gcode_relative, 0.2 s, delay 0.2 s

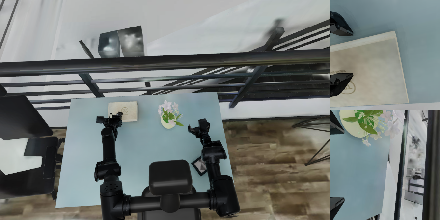R 455 -228 151, 80 11 -58, 15 -99 1, 107. L 567 328 27, 45 -9 -89, 87 -19 46, 71. Camera 56 7 1416, 37 -2 -93, -7 -100 -1

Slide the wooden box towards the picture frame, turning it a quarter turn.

T2 G91 G1 X-9.2 Y-4.5 Z-1.5 A0.0 B0.0 C0.0 S69.5
